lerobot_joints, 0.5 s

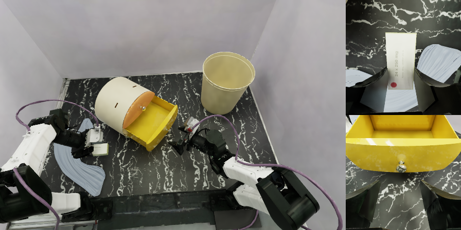R joints 29 70 15 47 -26 -2, 263 -77 132, 57 81 -13, 82 -58 -1, 79. L joints 10 83 60 -70 30 97, 235 292 95, 4 -52 -85, -100 -8 0, 48. Camera -85 -47 869, 52 -3 -85, -6 -100 -1
{"right_j1.pos": 29.3, "right_j2.pos": 69.9, "right_j3.pos": 14.6, "right_j4.pos": 47.1, "right_j5.pos": -25.6, "right_j6.pos": -2.4, "right_grip.pos": 86, "left_j1.pos": 10.5, "left_j2.pos": 83.2, "left_j3.pos": 59.6, "left_j4.pos": -69.6, "left_j5.pos": 30.3, "left_j6.pos": 96.9, "left_grip.pos": 52}

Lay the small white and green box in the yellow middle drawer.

{"right_j1.pos": 29.6, "right_j2.pos": 69.9, "right_j3.pos": 14.7, "right_j4.pos": 47.5, "right_j5.pos": -25.0, "right_j6.pos": -2.5, "right_grip.pos": 88, "left_j1.pos": -2.2, "left_j2.pos": 73.1, "left_j3.pos": 67.2, "left_j4.pos": -77.0, "left_j5.pos": 24.5, "left_j6.pos": 76.7, "left_grip.pos": 46}
